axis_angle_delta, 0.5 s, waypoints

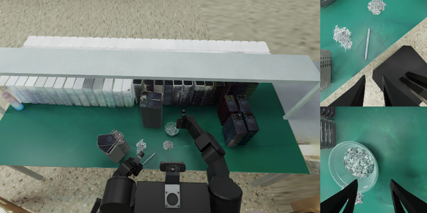R 578 -107 90, 17 25 -95, 11 -97 -24, 52. L 245 173 192, 40 -31 -86, -63 -78 -1, 27. Camera -108 48 1356, 57 0 -82, 2 -100 1

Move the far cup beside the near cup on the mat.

right position: 0.5 0.8 -4.5; rotation: -0.43 0.78 -0.46 1.2; gripper: 5.8
left position: 0.0 0.0 0.0; gripper: 2.8
